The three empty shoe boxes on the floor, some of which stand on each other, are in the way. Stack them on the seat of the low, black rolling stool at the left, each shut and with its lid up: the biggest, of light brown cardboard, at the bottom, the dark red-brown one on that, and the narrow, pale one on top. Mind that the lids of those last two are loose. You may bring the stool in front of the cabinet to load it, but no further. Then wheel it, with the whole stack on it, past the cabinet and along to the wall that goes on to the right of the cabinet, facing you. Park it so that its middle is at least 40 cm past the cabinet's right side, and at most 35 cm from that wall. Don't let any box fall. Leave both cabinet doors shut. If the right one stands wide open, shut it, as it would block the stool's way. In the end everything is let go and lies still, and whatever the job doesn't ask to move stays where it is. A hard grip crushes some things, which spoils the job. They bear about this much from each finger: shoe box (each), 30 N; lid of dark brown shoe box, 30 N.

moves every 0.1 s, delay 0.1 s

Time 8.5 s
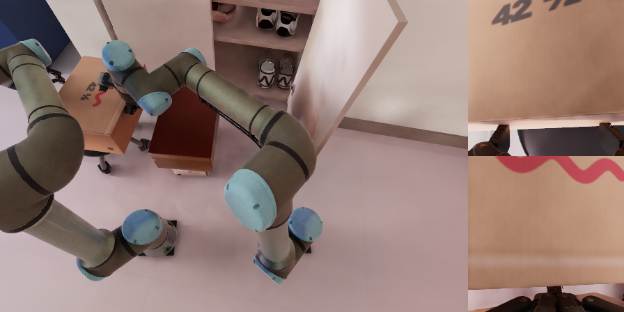C561 R413681401479593528515474596000 L349683411548585523486534407088

R462517500 L468518505500502500500
R462518499500501500500 L468519504
R465517500 L471518504
R468516500 L474518503500501499500
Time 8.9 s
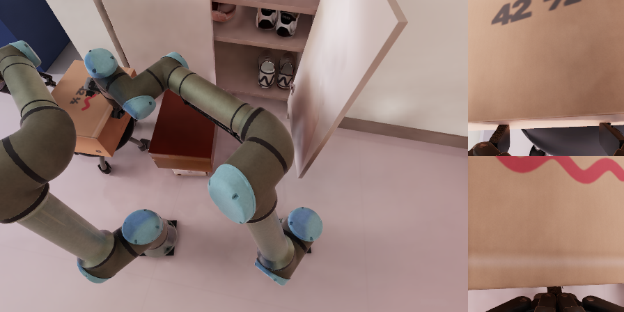C561 R399688401480594528517475595000 L335691413547585523484534407088

R477516500501501501500 L482517503
R482516500 L487517503
R490515500 L496517502
R494516500 L499517502
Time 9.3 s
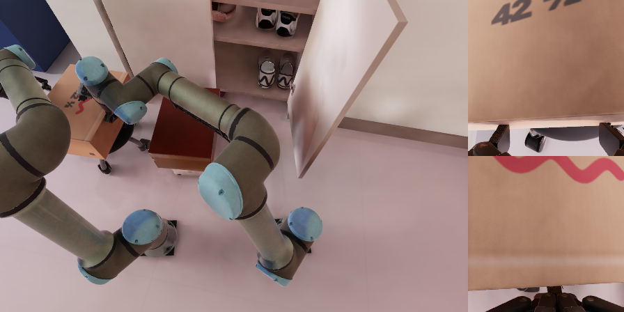C561 R393693401479593529518474595000 L329696413548585523484534407088

R497512499 L502514501
R497510499 L502511501
R497505499 L503506500
R497503499 L503503500
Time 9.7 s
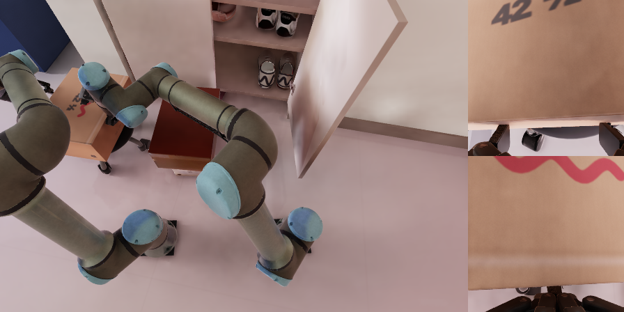C561 R393697401479593529518474595000 L329700414548585523483534408088

R497500499 L503501500
R497499499 L503500500
R497499499 L503500500
R497499499 L503500500
R497499499 L503500500
R497499499 L503500500
R497499499 L503500501
R497499499 L503500501
R497499499 L503500500
R497499499 L503501500
R497499499 L503501500
R500499498 L500500501
R503499498 L497500502
R513496497 L489496504
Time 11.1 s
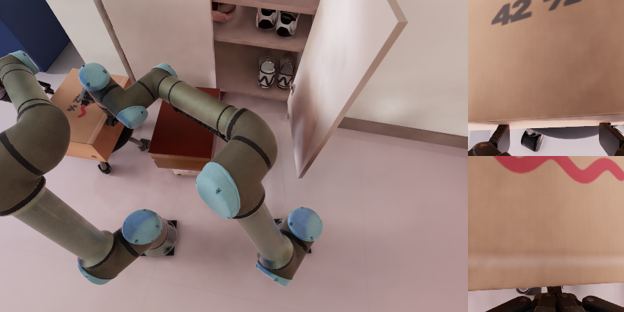C561 R393698401479593529518474595000 L329700414548585523484534407088

R521494496 L482493504
R535481497500499500500 L485471507
R542470498501498500500 L492453508
R551461500 L502439509500499500500
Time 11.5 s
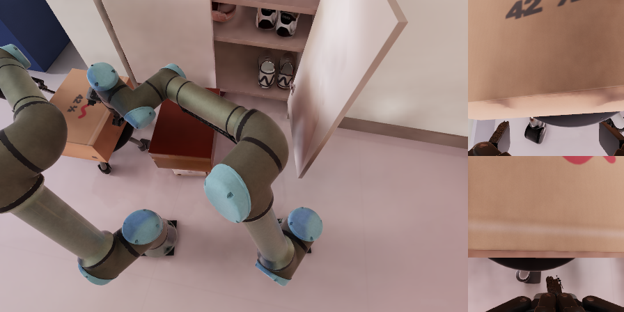C561 R404692400479593529517474595000 L324691416548585523484534407088

R553462500502498500500 L508440509500498500500
R554467501 L522452505500497501500
R553473500501498500500 L532461502
R553481501501498499500 L551482496500498501500
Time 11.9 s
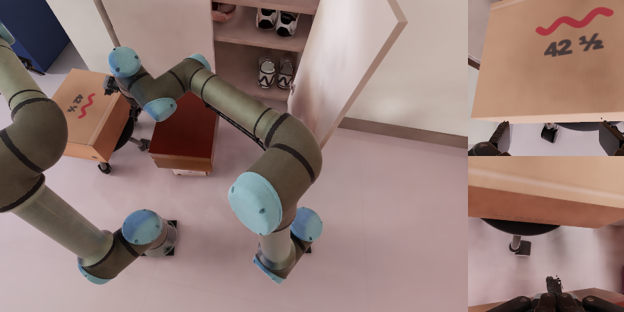C561 R423680400478593531515472595000 L330673418547585524486534407088

R553486500501497499500 L560493493
R554491500502497499500 L571504490500498500500
R553492500 L572506489500498501500
R553493500502498500500 L574509489
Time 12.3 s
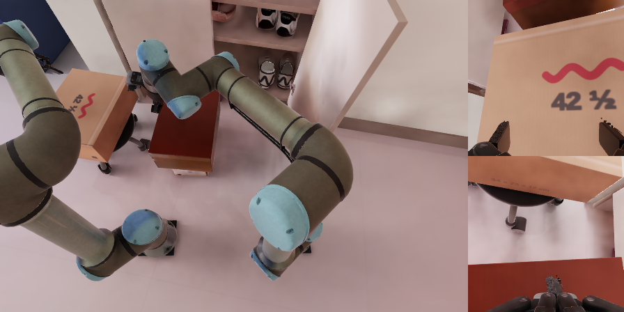C561 R439677400478592531512471595000 L350672415546585525488534407088

R553492501 L574509489500498501500
R553493500502498500500 L574509489501498500500
R553493501502498500500 L574509488501497500500
R553498500502497500500 L573510489
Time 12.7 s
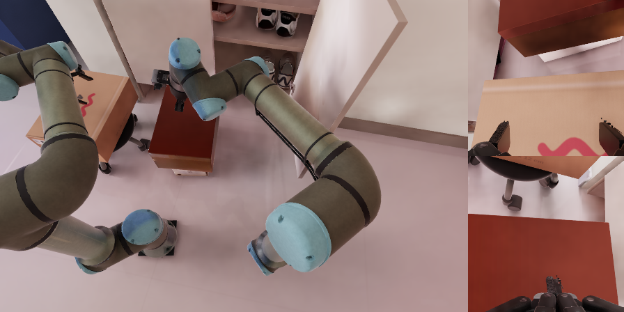C561 R461674401478592533510468594000 L379676411545585527491534407088

R553501501 L573512490500498501500
R553511500501498500500 L572517492
R553517500501498500500 L571521492500498501500
R548525500 L562523495
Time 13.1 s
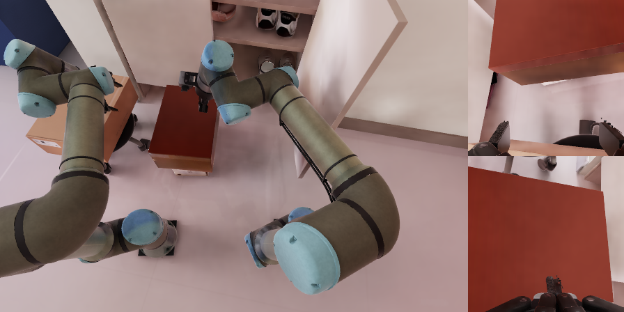C561 R480677401477591534507467594000 L405681407544586528493534406088

R542527500501498500500 L555523496500498501500
R528523500 L537517498
R520516500 L526512498
R508506501 L510505500
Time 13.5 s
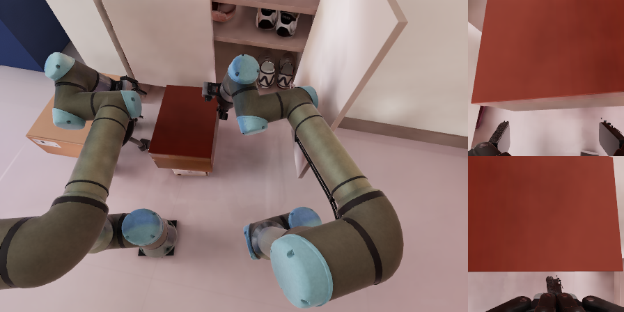C561 R492685401476591534506466594000 L421688406542586529494534406088

R504503500 L505503500
hold
hold
R499508500 L501509500
R499516499 L502517499
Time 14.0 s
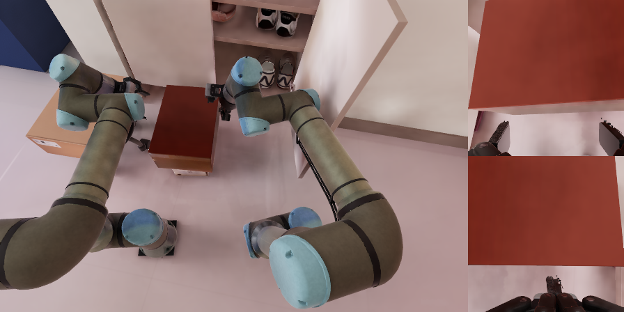C561 R493686401476591534506466594000 L422688406542586529494534406088

R498534498 L505535498
R498547497 L507547498
R498557496 L509557498
R498558496 L508557498
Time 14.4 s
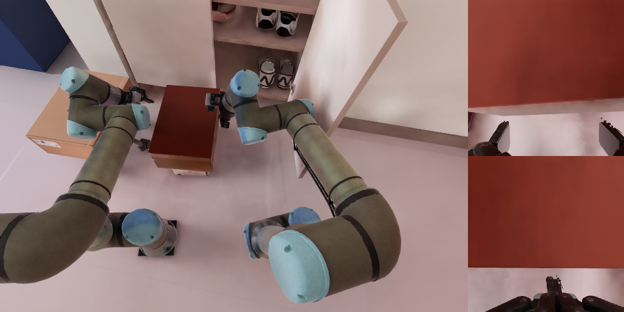C561 R492701400476591534506466594000 L424704406542586529494534406088

R497549497500501499500 L509549497
R496542498 L509541497
R494524500 L510524498
R492513500 L510513499
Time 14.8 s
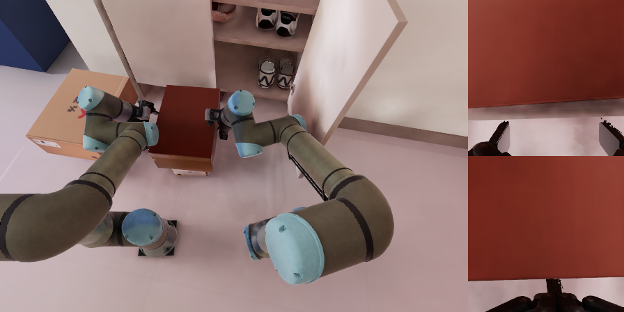C561 R490716399476591534506466594000 L427719405542586529494534406088

R492502501 L509502500
R493501501 L508501500
R497500501 L504500500
R498500500 L504500499
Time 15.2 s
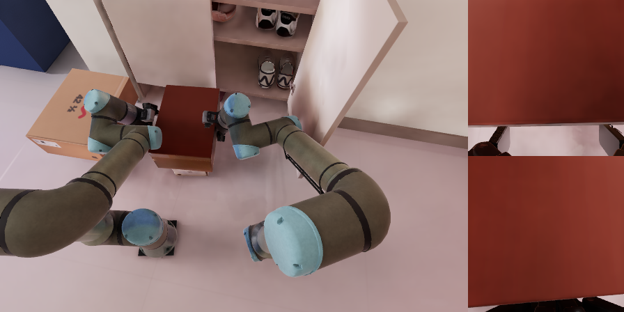C561 R488717400477591535506466594000 L429720405542586529494534406088

R498493499 L504493499
R497487499 L504486499
R497483499 L503483500
R497484500 L503483501
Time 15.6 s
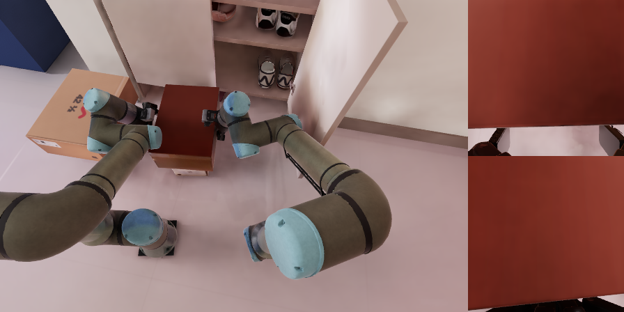C561 R489714400477591534506466594000 L429718404542586529494534406088

R497490499 L503490501
R497495500 L503494501
R497499499 L503498501
R497499499 L503498501
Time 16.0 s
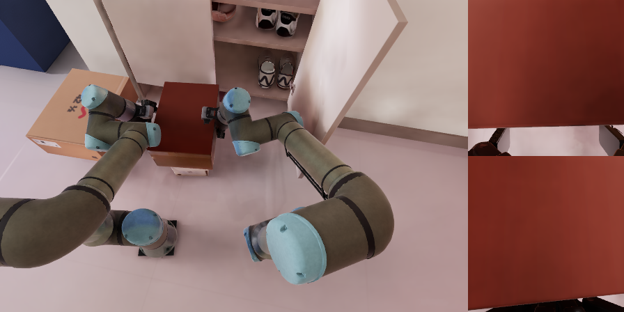C561 R488711400477591534506466594000 L429715404542586529494534406088

R497499499 L503498501
R497499499 L503498501
R497499499 L503498501
R497499499 L503497501
R497499499 L503497501
R497499499 L503497501
R497499499 L503498500
R497499499 L503498500
R497499499 L503498500
R496497499 L502495501
R495494499 L500493501
R491487499 L496486501500501499500
R488482499 L493481500
R483474499500501501500 L489472500
R481469498 L486468500500502499500
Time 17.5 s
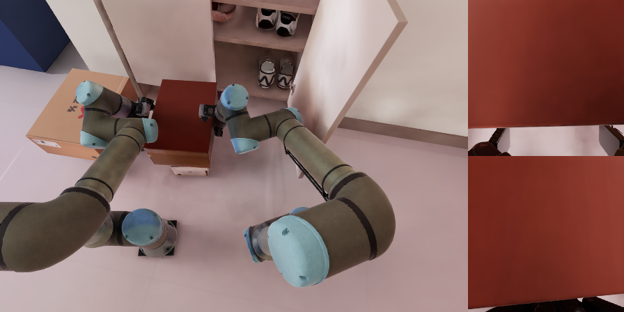C561 R485706399477591534507466594000 L426709404542586528494534406088

R478464498 L484463501
R478464498 L483463500
R477463499 L482463500
R478464499 L483464500
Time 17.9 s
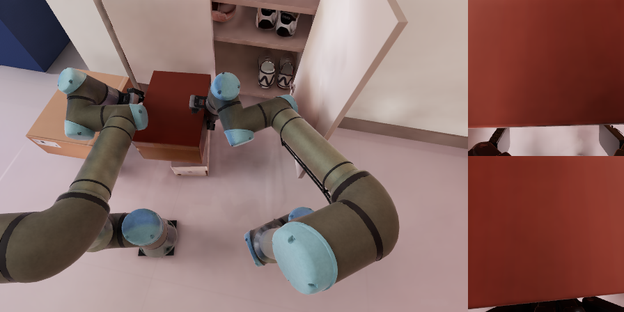C561 R478694399477591534508466594000 L419697404542586527493533406088

R478464499501501500500 L483464501
R478465499 L483463501501502499500
R477464498 L482463501
R477464499 L482463501
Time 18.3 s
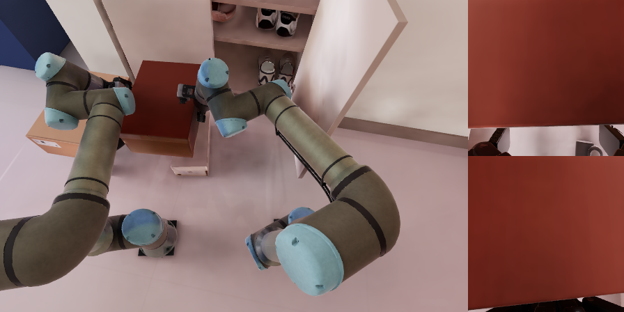C561 R471681398478591535509466594000 L412684405543586528491534406088

R477465499 L482466500
R477467500 L481467501
R474470499500501500500 L479471501
R473473500 L477472502500502499500
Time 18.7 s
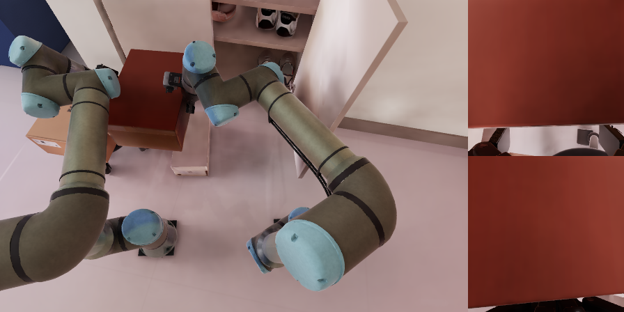C561 R464670398478591535509466594000 L405674405543586527491534406088

R470477500 L475476502
R469480501 L474478503
R466483501500501500500 L471484503
R465486501 L470486504500501499500
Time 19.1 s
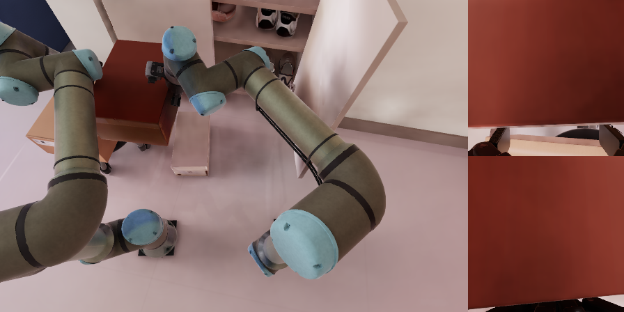C561 R454662398478591535510466594000 L395665406543586527490534407088

R462490501 L467490504
R461493501500501501500 L466492504500502499500
R459496501 L464496504
R458498502501502500500 L463497505
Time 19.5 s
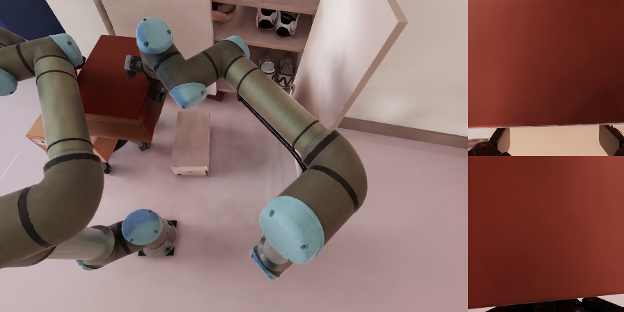C561 R441659399479591535511466594000 L382662407543586526489534407088

R458498502 L462498505500502499500
R458499502 L462498505
R458499502500501501500 L463499505
R458500503 L463500505
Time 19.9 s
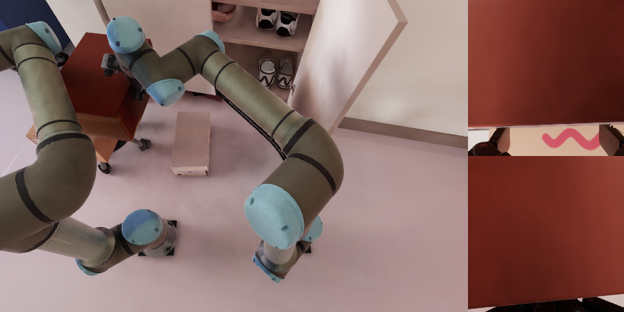C561 R425659400479591536513466593000 L366661409544586525487534407088

R458501502 L462501505500502500500
R458502502 L463501505
R458503502500501500500 L462502505
R458503503 L463503504
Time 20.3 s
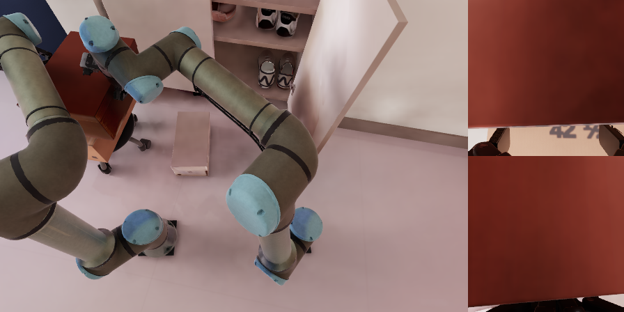C561 R411659401479591536514466593000 L352662411544586525486534407088

R458503502 L462504504500501499500
R458504502500501500500 L462505504
R461506502 L466506505500502499500
R465508502 L470507504
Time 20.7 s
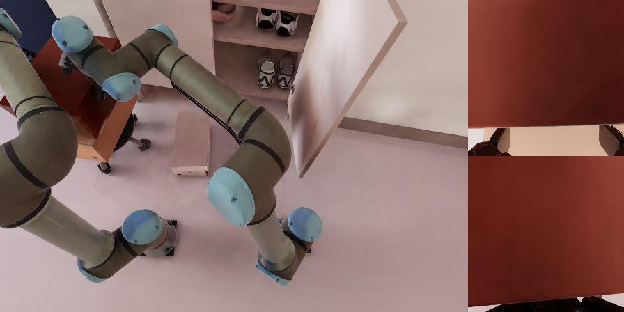C561 R396660401480591536515466593000 L338663412545586525485534407088

R474510501 L479509503
R480511501 L485511502
R489514501 L494514501
R493514501 L498515501
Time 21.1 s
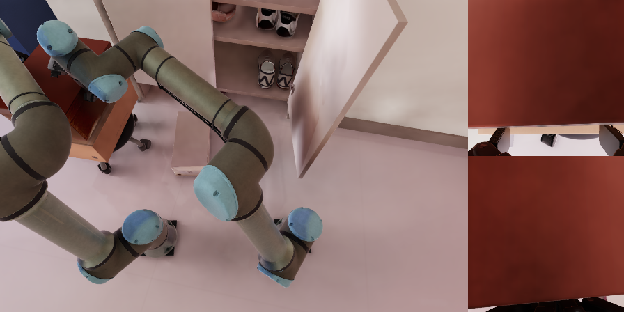C561 R389664402481591536515466593000 L331667413545586524484534407088

R497512500 L502513500
R498508499 L502509500
R498503499 L503504500
R498501499 L503501500
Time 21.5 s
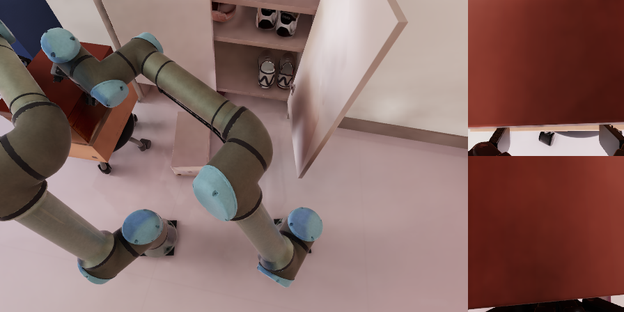C561 R389669402481591536515466593000 L331671413545586524484534407088

R498498499 L502499500
R498498499 L502499500
R498498500 L502499500
R498498500 L502499500
R498498499 L503499500
R498498499 L503499500
R498498499 L502499500
R498498500 L502498500
R498498500 L503498500
R498498499 L503499500
R498499499 L503500500
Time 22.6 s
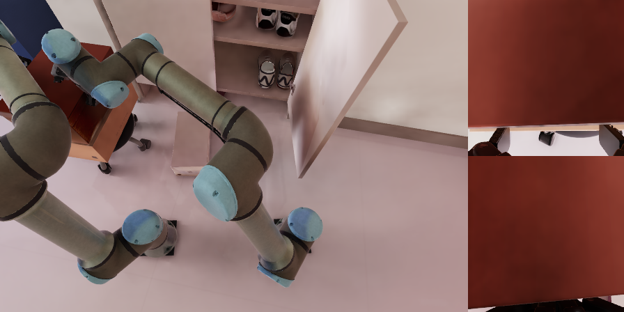C561 R389669402481591536515466593000 L331671413545586524484534407088

R498499499 L503499500
R498499499 L503499500
R498499500 L503499500
R501498499 L499499501
R505498498 L496498501
R516497496501502501500 L489494504
R526496495500503502500 L482491505
R547493490499510507514 L485469511
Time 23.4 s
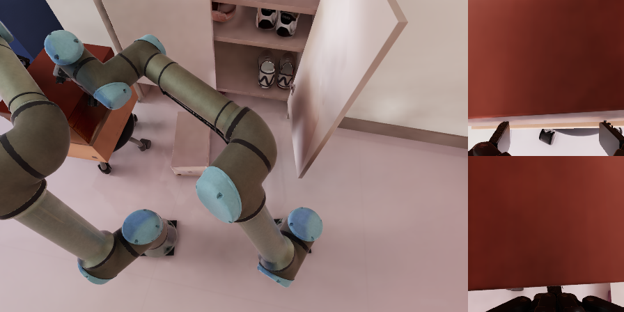C561 R394668401480591537517466593000 L328669414545586524484534407088

R562490486498515511511 L492449515500499500500
R574488480497520515520 L500432519500498500500
R575487480496521515508 L503431520499497500500
R576488479496522516520 L514441516
